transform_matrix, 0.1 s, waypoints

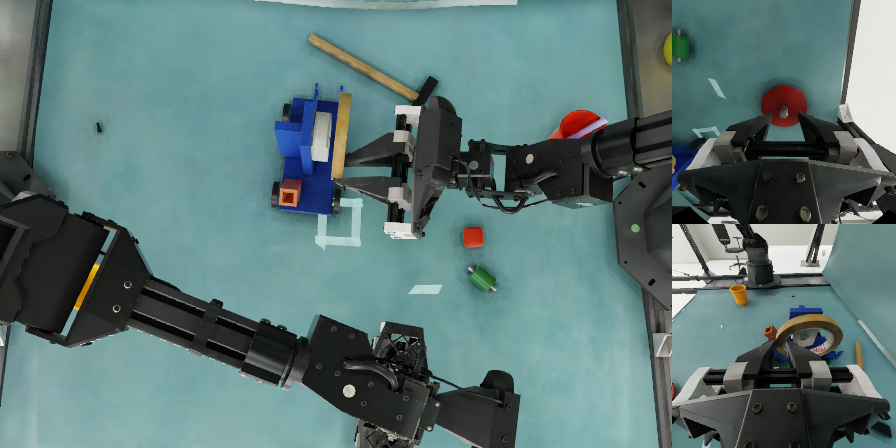R 58 -10 97, 10 94 -34, 99 -10 1, 16. L -199 -60 56, -1 -2 -100, -98 18 0, 45. Camera -151 8 782, 21 -1 -98, 1 -100 1
right matrix: 0.020 0.995 0.098 0.058 0.335 -0.099 0.937 -0.010 0.942 0.014 -0.335 0.097; gripper: 0.016
left matrix: -0.178 -0.984 -0.007 -0.199 -0.984 0.178 -0.024 -0.060 0.025 0.003 -1.000 0.056; gripper: 0.045

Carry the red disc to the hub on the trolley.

right matrix: 0.029 0.994 0.101 0.057 0.343 -0.105 0.933 -0.006 0.939 0.008 -0.344 0.095; gripper: 0.000
left matrix: -0.188 -0.982 0.001 -0.196 -0.982 0.188 -0.001 -0.058 0.000 -0.002 -1.000 0.032
